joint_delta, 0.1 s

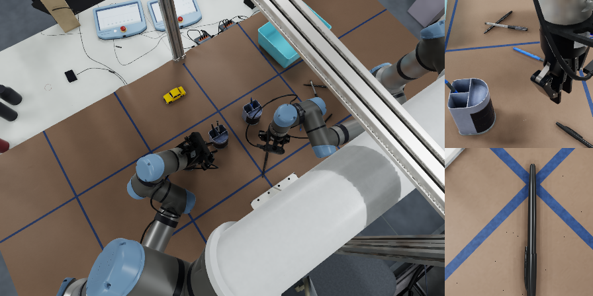R joints 19 -57 114 -103 102 -57, 285 -91 122, 0 0 -100, 73 68 0, 32. L joints -45 -100 -122 -141 -132 5, 353 179 334, 2 -71 -71, -99 8 -10, 32. Camera 61 329 1361, 25 -17 -95, -56 -83 0

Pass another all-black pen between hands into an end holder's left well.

R500500500500500500501 L543472483546573667499
